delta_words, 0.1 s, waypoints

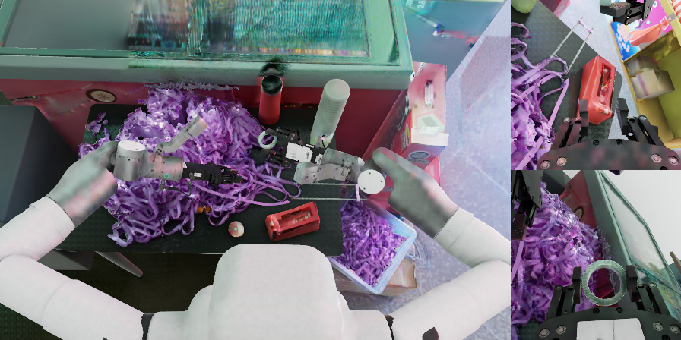R 54 854 470, -91 12 39, 16 -77 61, 43. L -37 916 406, 92 39 5, 30 -62 -73, 29. Camera 1106, 2 91 42, 100 -2 0

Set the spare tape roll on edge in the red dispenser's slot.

R left 1 away 1 tipaway 0 close 10 L right 6 up 13 away 10 tipaway 0 open 1
